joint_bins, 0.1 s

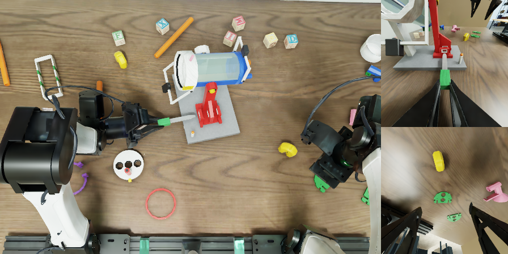R joints -19 72 52 -62 2 -68, 207 -326 122, 11 -8 -99, 74 -65 14, 85. L joints -1 116 35 32 69 49, 319 90 39, 22 -93 -28, -97 -23 -2, 17. Camera 40 33 856, 32 -3 -95, 0 -100 4

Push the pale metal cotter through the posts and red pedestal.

115 133 127 125 129 123 218 128 127 128 127 127 128 0
